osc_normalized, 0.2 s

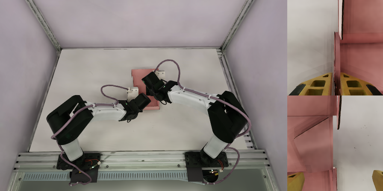R 355 -93 103, 65 -9 -76, -3 -100 9, 80. L 306 50 38, 69 1 -73, 1 -100 -1, 6. Camera -112 -3 852, 49 -1 -87, -1 -100 0

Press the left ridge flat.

[-0.099, -0.034, -0.033, 0.020, 0.146, 0.004, 0.13, 0.000, 0.000, 0.000, 0.000, 0.000, 0.000, 0.92]
